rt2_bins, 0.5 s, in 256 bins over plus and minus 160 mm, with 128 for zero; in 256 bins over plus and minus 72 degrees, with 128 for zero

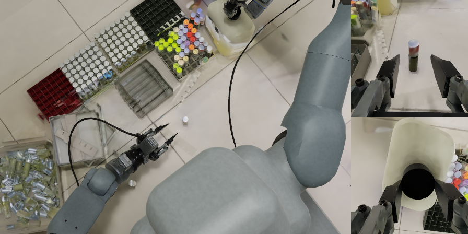R 426 -450 228, 0 0 -100, -21 98 0, 40. L 259 -82 105, 6 -91 -40, -100 -7 0, 39. Camera 88 26 1659, 13 -9 -99, -60 -80 0

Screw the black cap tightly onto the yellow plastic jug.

0 128 128 126 128 128 52 165 128 128 128 128 128 128 154
